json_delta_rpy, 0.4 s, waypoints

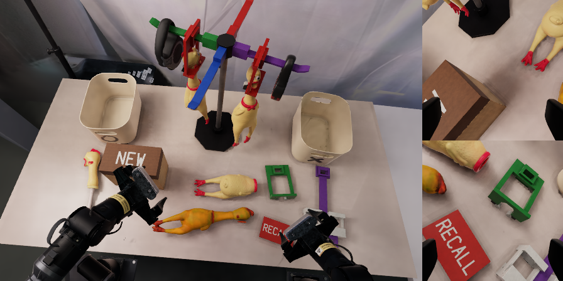R 174 -248 155, 58 18 -79, 62 -73 29, 100. L 233 177 225, 62 -30 -73, -69 -64 -33, 100. Camera 53 10 902, 44 2 -90, 9 -100 2

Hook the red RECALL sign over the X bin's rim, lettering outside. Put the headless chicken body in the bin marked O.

{"right": {"position": {"x": -1.1, "y": 5.0, "z": -10.5}, "rotation": {"roll": -4.5, "pitch": 7.8, "yaw": 5.3}}, "left": {"position": {"x": 15.6, "y": -54.1, "z": -14.3}, "rotation": {"roll": 2.3, "pitch": 9.0, "yaw": -6.1}}}
